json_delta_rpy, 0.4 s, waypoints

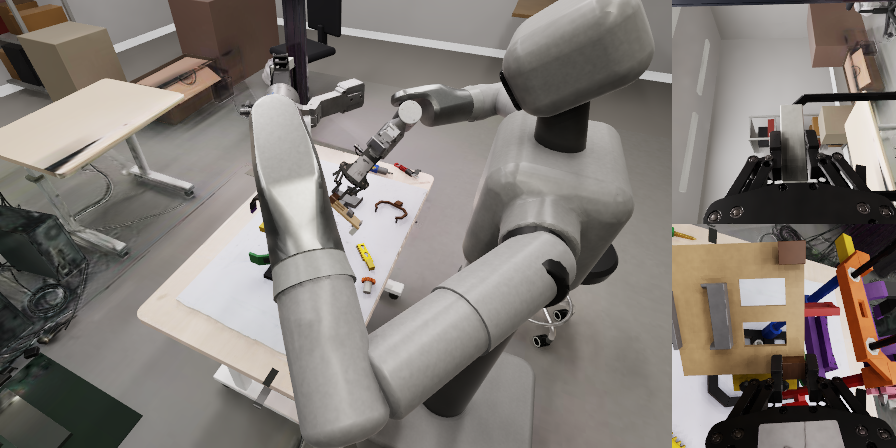R 401 -35 273, 35 79 -50, 86 -7 50, 18. L 484 38 585, 51 -86 -1, -1 1 -100, 18. Camera 95 614 844, 32 -65 -69, -90 -44 0

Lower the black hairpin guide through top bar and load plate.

{"right": {"position": {"x": 14.4, "y": 9.5, "z": -60.6}, "rotation": {"roll": -6.0, "pitch": -22.7, "yaw": -10.4}, "grip": 0.00}, "left": {"position": {"x": -0.2, "y": -0.3, "z": -1.6}, "rotation": {"roll": 0.1, "pitch": 0.1, "yaw": -0.1}, "grip": 0.00}}
